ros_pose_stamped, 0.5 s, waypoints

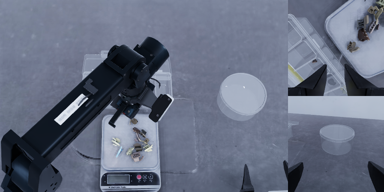R 238 -291 112, 97 8 -22, 9 -99 4, 88. L 397 13 102, 16 -5 -99, -82 55 -16, 22. Camera 8 14 892, 46 -3 -89, 2 -100 4
right_pose: {position: {x: 0.2377, y: -0.2908, z: 0.1116}, orientation: {x: -0.778, y: -0.048, z: -0.626, w: 0.015}}
right_gripper: {position: 0.0878}
left_pose: {position: {x: 0.3973, y: 0.0133, z: 0.1019}, orientation: {x: -0.468, y: 0.879, z: -0.062, w: 0.060}}
left_gripper: {position: 0.0222}

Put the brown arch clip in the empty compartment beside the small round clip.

left_pose: {position: {x: 0.3737, y: 0.0157, z: 0.1007}, orientation: {x: -0.377, y: 0.926, z: -0.030, w: 0.019}}
left_gripper: {position: 0.0215}
